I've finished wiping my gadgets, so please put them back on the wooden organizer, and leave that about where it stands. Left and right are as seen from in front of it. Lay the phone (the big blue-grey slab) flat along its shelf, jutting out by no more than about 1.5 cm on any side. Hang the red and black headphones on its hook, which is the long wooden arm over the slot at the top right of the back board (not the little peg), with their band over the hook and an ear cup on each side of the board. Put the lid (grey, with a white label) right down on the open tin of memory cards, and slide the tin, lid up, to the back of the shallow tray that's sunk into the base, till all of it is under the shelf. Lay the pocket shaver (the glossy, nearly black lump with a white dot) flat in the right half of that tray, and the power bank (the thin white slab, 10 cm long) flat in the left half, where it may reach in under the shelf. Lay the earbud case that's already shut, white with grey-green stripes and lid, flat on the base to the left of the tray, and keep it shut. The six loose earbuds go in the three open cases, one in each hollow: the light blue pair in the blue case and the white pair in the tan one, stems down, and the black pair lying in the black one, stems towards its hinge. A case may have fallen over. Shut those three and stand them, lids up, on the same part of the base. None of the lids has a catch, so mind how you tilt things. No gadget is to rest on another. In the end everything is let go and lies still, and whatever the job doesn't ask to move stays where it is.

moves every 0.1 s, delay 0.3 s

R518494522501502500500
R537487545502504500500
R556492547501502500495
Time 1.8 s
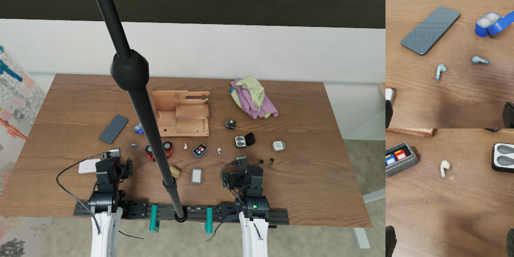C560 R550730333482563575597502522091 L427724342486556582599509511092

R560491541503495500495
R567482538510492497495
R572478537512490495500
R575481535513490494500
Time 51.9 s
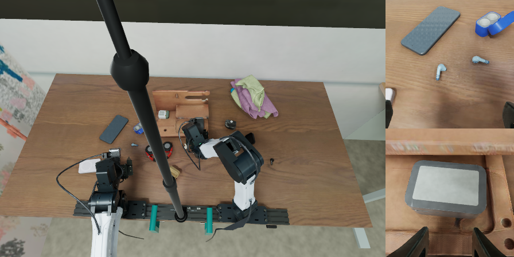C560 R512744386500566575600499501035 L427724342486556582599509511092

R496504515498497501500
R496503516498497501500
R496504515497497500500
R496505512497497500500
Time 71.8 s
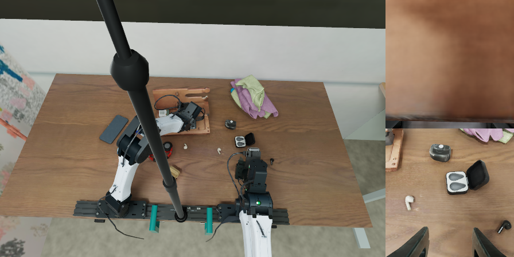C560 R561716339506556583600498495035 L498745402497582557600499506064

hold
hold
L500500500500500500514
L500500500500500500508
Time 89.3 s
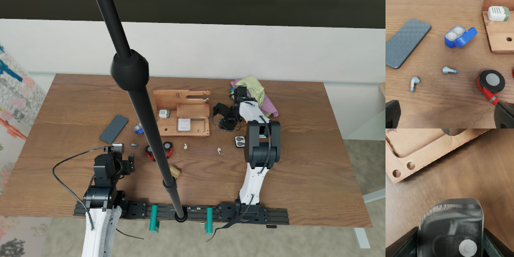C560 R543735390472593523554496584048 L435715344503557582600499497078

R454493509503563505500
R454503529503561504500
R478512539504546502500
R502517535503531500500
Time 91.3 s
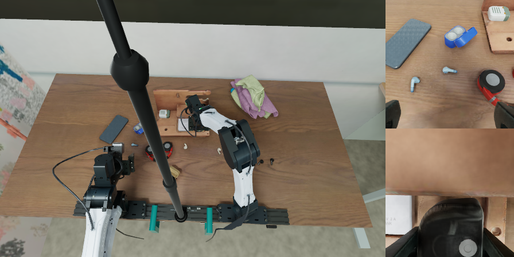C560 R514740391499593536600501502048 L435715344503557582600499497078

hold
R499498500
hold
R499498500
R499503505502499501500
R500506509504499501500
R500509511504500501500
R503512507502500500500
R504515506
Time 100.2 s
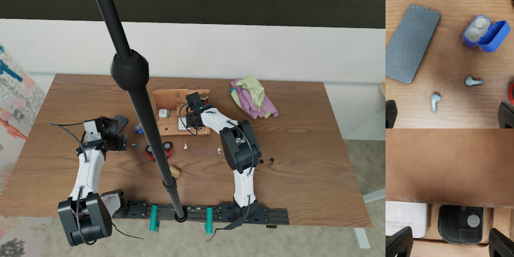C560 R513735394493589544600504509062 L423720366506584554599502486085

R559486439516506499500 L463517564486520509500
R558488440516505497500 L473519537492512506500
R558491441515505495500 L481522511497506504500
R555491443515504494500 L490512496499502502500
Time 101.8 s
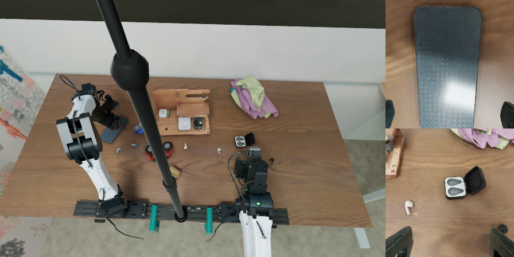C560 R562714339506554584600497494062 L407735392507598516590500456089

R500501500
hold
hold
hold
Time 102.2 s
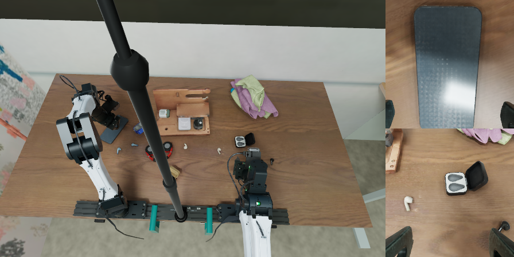C560 R561716339506555583600497495062 L407735392507598516590500456089

L502511503
L504520504500501500500
L506525502
L506527500497502499500
L505523500497501499500
L504519500
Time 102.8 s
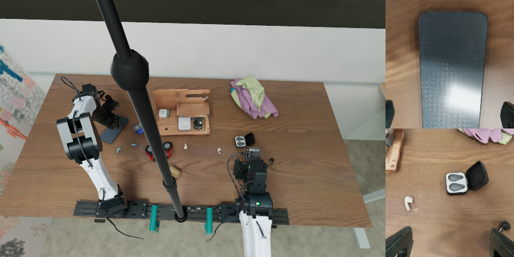C560 R561716339506555583600497495062 L407737394507598519590502456089

L504516500
L505514499
L505513499
L505513499
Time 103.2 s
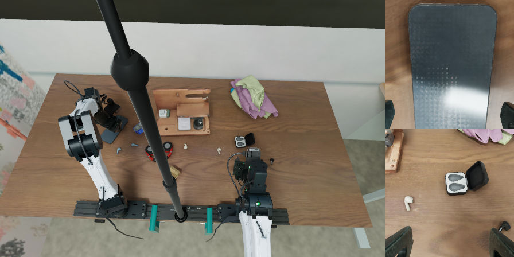C560 R561716339506555583600497495062 L407744394507598518590501456089

L504514500
L504513500
L504510499
L504507499
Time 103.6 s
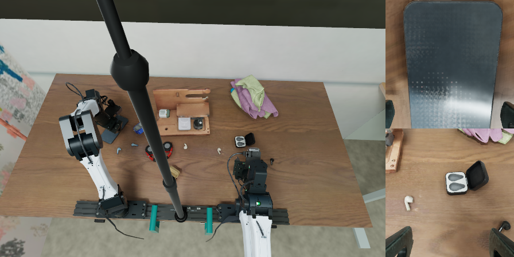C560 R561716339506555583600497495062 L407746394507598518590501456089

L504506500
L505506500
L505506500
L504505500
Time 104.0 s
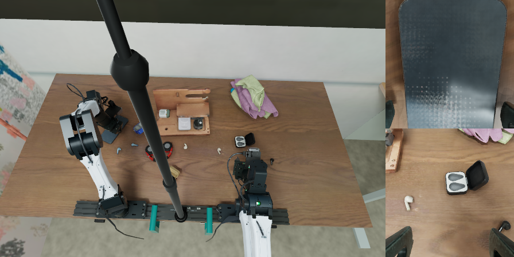C560 R561716339506555583600497495062 L407747394507598517590501456089

L503503500
L503501501
L503500501
hold
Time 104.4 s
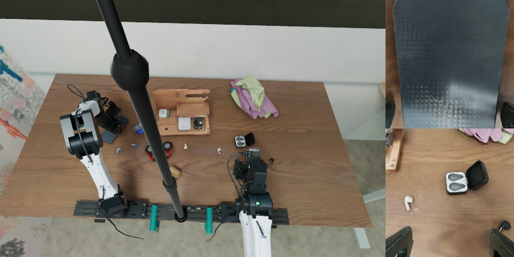C560 R561716339506555583600497495062 L407749394508598516590500456089

hold
hold
hold
L499500500500500500460
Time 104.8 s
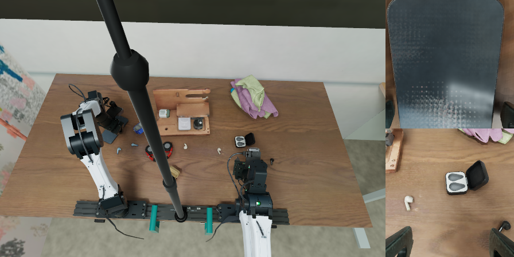C560 R561716339506555583600497495062 L408749394508598516590500455089

L499500500500500500460
L499500500500500500460
L500500500500500500460
L499500500500500500460
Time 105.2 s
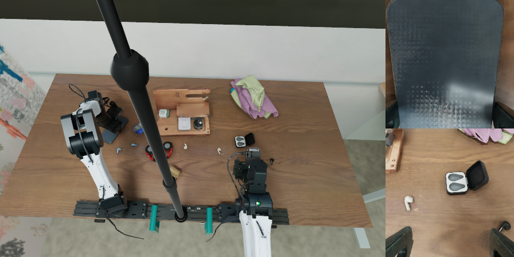C560 R561716339506555583600497495062 L408749394508598516590500455075

L498475505503500501490
L496450511507500503490
L514431514509507504490
L531414520514514506490
L554419519516522507490
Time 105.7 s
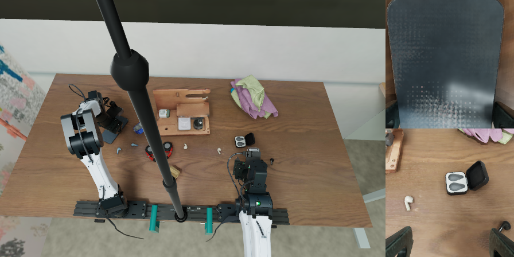C560 R561716339506555583600497495062 L408748393508599514590499455076

L569433512515526506490
L575450506514527506490
L576461502512527505490
L577464503513526505490
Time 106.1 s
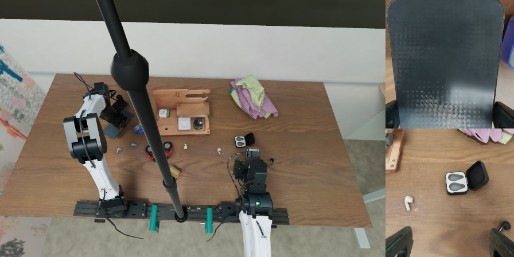C560 R561716339506555583600497495062 L421733394507598517582504443076

L577460510516526505490
L578467511515525505490
L579474512513524505490
L579473516513523504490
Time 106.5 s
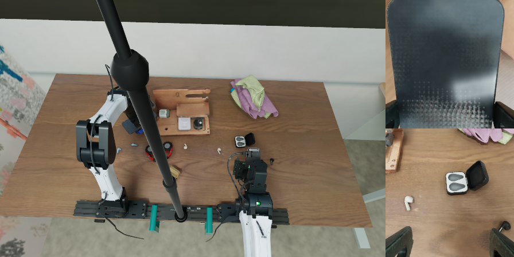C560 R561716339506555583600497495062 L448726393509597523560513421076

L579473520513523504490
L578474521512522504490
L577473522512521504490
L572478528511520504490
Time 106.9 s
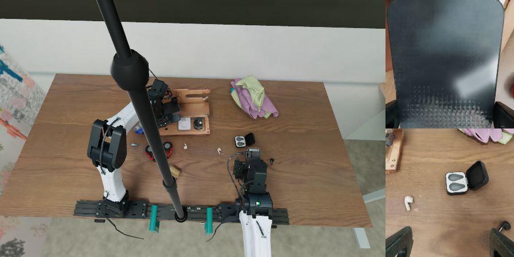C560 R561716339506555583600497495062 L476723393512595528534522409076

L567483532510519504490
L537494534508511502490
L510502532507504501490
L497495523506501500490
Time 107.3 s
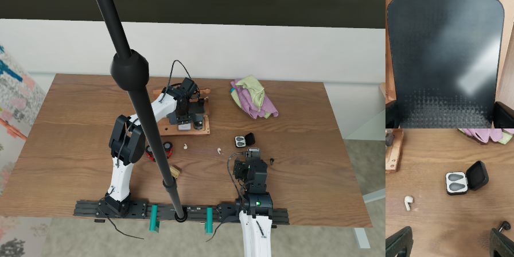C560 R561716339506555583600497495062 L506722398516594530508529405076

L495484520507499498490
L497476518507499497490
L499474516507499497490
L499475515507500497490
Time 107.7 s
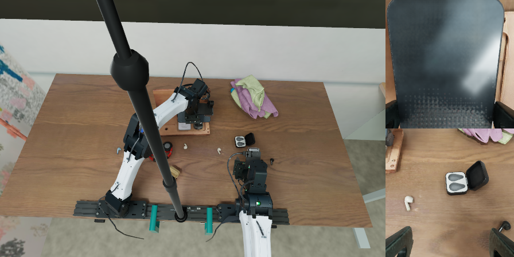C560 R561716339506555583600497495062 L509729401514595529502529404076

L498477513506500497490
L497481510505500498490
L498484507504500498490
L500487504503500498490
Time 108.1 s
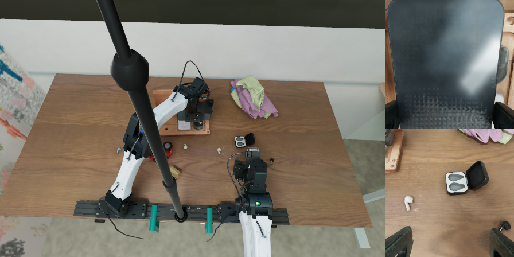C560 R561716339506555583600497495062 L509726404515594532503532405076

L502489502
L502489501
L501490501
L501492500
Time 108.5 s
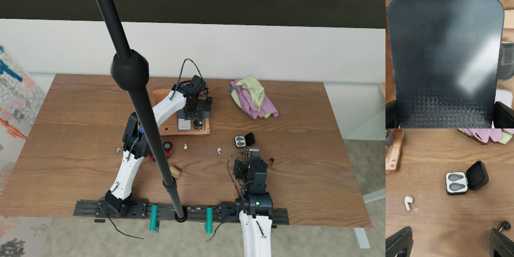C560 R561716339506555583600497495062 L508725405515593533503533406076

L501492500
L500494500
L501497500
hold
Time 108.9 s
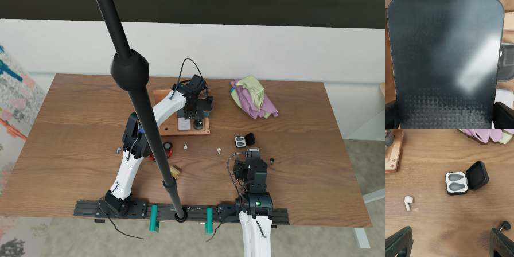C560 R561716339506555583600497495062 L509724405516593534503534406076

hold
hold
L500505503
L500508506
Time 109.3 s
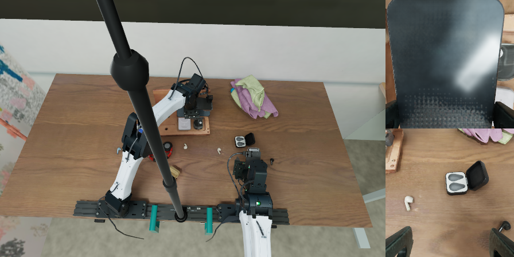C560 R561716339506555583600497495062 L509722406516592535504535406076

L499511507
L499515507499501501490
L498520506498501502490
L499522505497501502490
L500526503496501503490
L499530502495501503490
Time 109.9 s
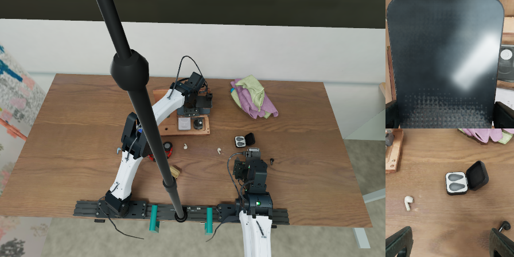C560 R561716339506555583600497495062 L509721408518591538504538408076

L499533500495501504490
L499533499494501504490
L498531499494500504490
L498531499494500503490
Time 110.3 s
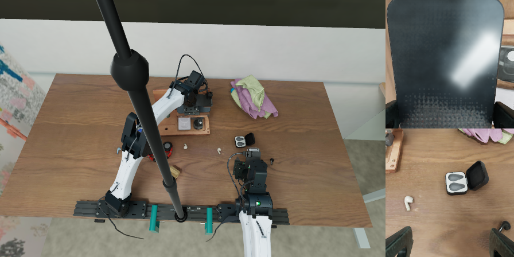C560 R561716339506555583600497495062 L509720409519590539504539408076

L498530498494500503490
L498530498494500503490
L498526498495500503490
L499516498497500502490
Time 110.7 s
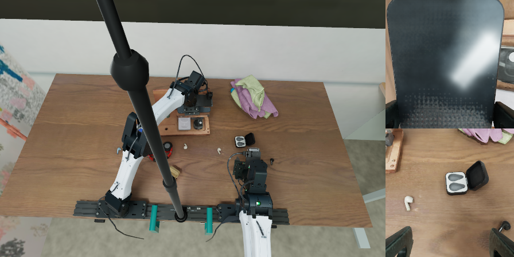C560 R561716339506555583600497495062 L509721410518590539504539408076

L499505498
hold
hold
L500500499500500500514
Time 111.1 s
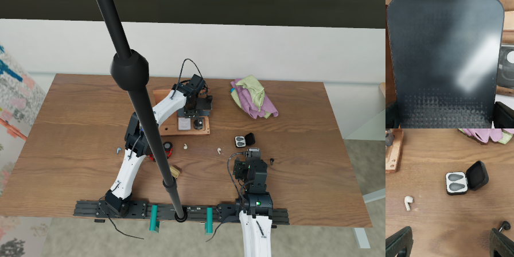C560 R561716339506555583600497495062 L509728409516592535503535406076

L500500499500500500505
hold
hold
hold
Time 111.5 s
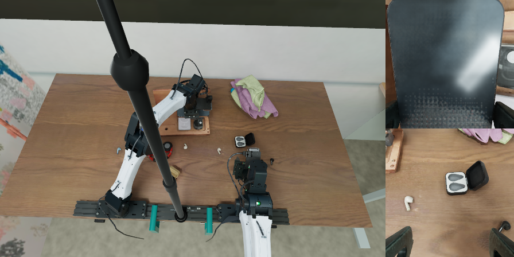C560 R561716339506555583600497495062 L509728409516592535503535406080

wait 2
L505488487500502500500
L510476475500504500500
L505467467500503501500
L502462463500502501500
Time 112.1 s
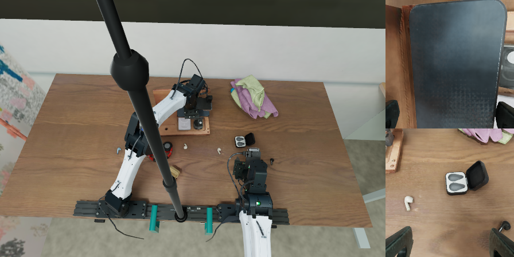C560 R561716339506555583600497495062 L509728409516592535503535406080

L473471463498500498492
L443485465494497496492
L427501464491498494490
L423509467490499493493
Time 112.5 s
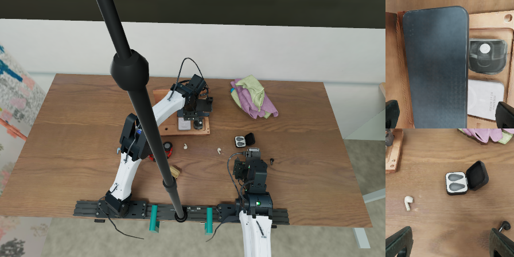C560 R561716339506555583600497495062 L507720401516593534500534406078

L428516462488503493491
L434518459487506492494
L436515460488507491491
L436513461489507491494
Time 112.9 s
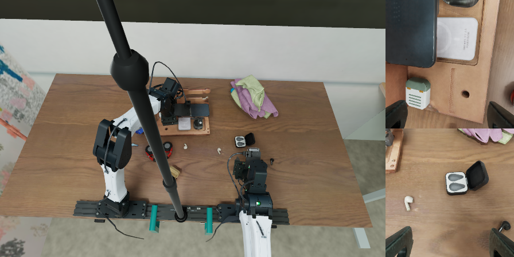C560 R561716339506555583600497495062 L482720390518595526508525404065

L438511462490508490491
L438511463491508490494
L442521462490509490491
L445530462489509490493
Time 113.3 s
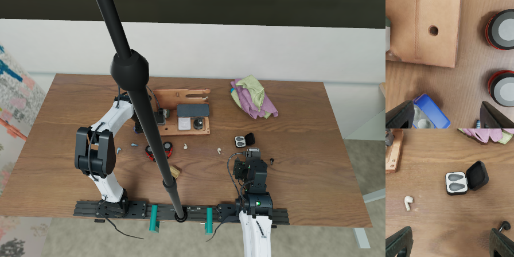C560 R561716339506555583600497495062 L455725380523596513510511401053

L472529481495510493500
L496528499500511495500
L510518504501509496500
L512511500499506496500
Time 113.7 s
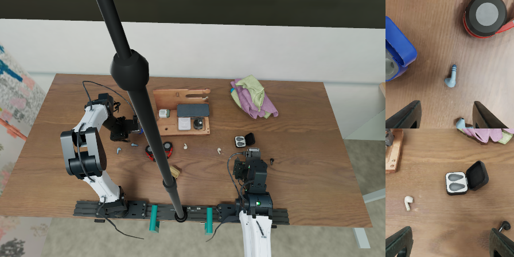C560 R561716339506555583600497495062 L430732369530595502510499401043

L512509495497504496500
L511509495497504496500
L510508495497503497500
L510508496497503497500
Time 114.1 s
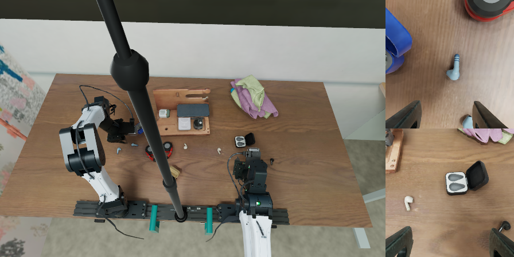C560 R561716339506555583600497495062 L430734371531595504505503400043

L508507496497502497500
L505504497498501498500
L502502498
hold
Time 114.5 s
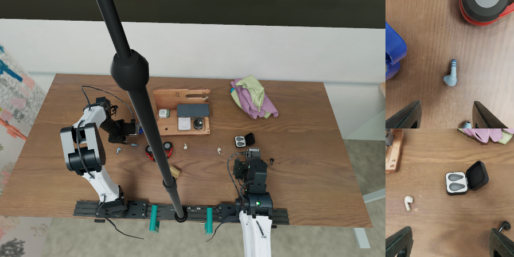C560 R561716339506555583600497495062 L431735371532595502503501400043

hold
hold
L502510500
L503518501
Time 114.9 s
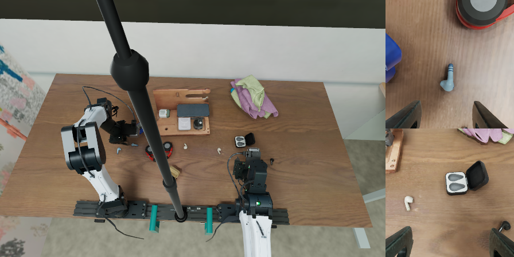C560 R561716339506555583600497495062 L432736370534594501502500400043

L504521499
L503518499
L502514500
L502511500
L502509499
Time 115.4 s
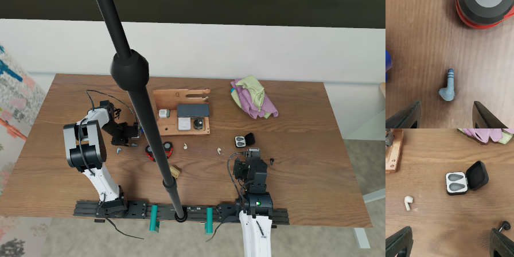C560 R561716339506555583600497495062 L433742370534594501501500400043

L501508500
L501508501
L501508500
L501508500
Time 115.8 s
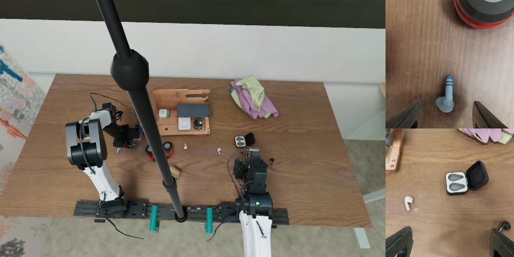C560 R561716339506555583600497495062 L434746370534594501500501400043

L500505500
L500502500
hold
hold
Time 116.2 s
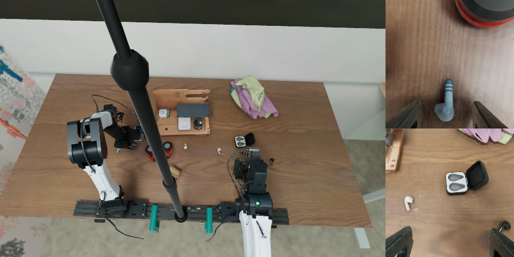C560 R561716339506555583600497495062 L434748370534594501500501400043

hold
hold
L499500501500499500495
L499500501500500500495
L500500501500500500494
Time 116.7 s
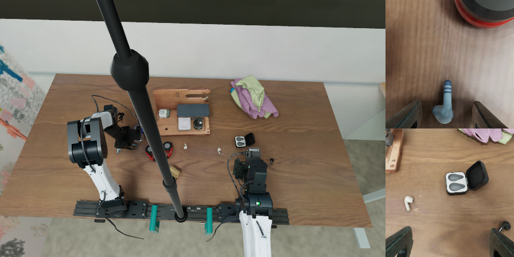C560 R561716339506555583600497495062 L434748370534594500501500400043

L500500501500500500494
L499500501500500500494
L500500501500500500494
L500500501500500500494
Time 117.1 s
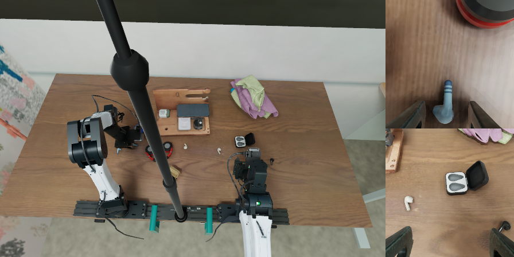C560 R561716339506555583600497495062 L434749370534594500501500400035

L499499501500500500494
L500499501500500500494
L499499502501500500494
L499499502501500500494
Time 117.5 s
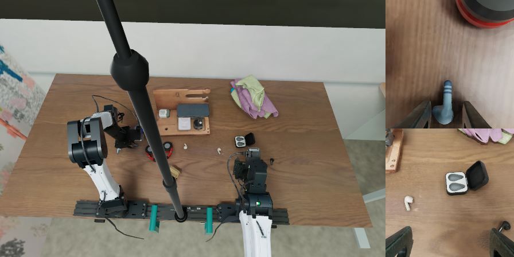C560 R561716339506555583600497495062 L434749370534594500501500400026

L500499501500500500494
L499499501500500500494
L499499502501500500494
L499499503501500500495
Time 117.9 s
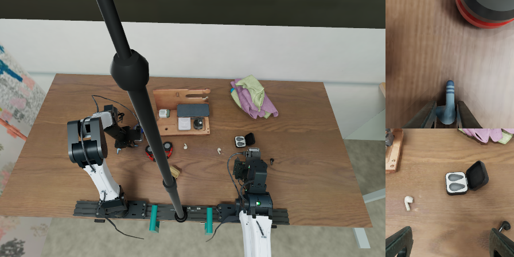C560 R561716339506555583600497495062 L434749370534594500501500400017

L499499502500500500495
L498480508504500501507
L496460516508500502500
L492438521509506512500
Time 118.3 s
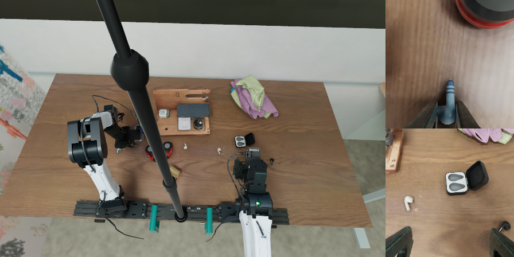C560 R561716339506555583600497495062 L435749370534594500501500400016

L489422527511512523500
L487437537512518535500
L485459540511521543500
L488479542512519548500
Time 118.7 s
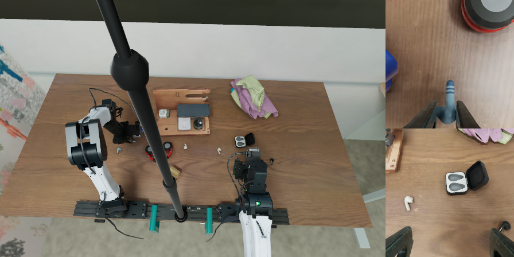C560 R561716339506555583600497495062 L434738373530595501499501400016

L489489544514517551500
L498507542514515550500
L504519537513512549500
L502525517505508537500
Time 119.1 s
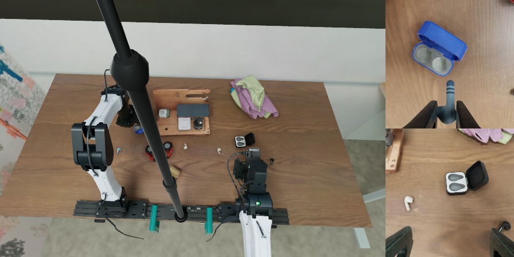C560 R561716339506555583600497495062 L437725390491598518471515406016

L495528496496504526500
L488516490495501516500
L487506494498500511500
L488501495499500508500
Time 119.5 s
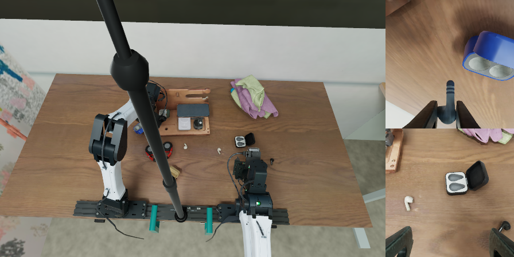C560 R561716339506555583600497495062 L445733399464587532453513413016

L490502494498500507500
L491503494498500506500
L491503494498500506500
L493503495498500505500
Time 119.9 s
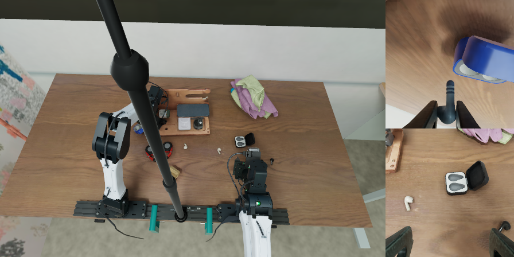C560 R561716339506555583600497495062 L443734399460586532453510413016

L495501497499500503500
L497501498
L499501499
hold
